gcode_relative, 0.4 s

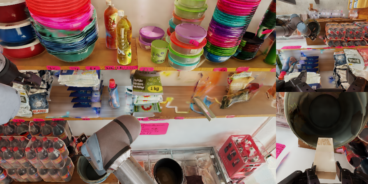R 514 238 -280, 54 11 -84, -21 98 0, 46. L 372 363 413, 45 1 -89, 2 100 2, 87. Camera -112 2 863, 71 -7 -70, -5 -100 5

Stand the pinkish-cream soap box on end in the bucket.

T1 G91 G1 X-0.7 Y3.4 Z-79.3 A0.0 B0.0 C0.0 S5.5
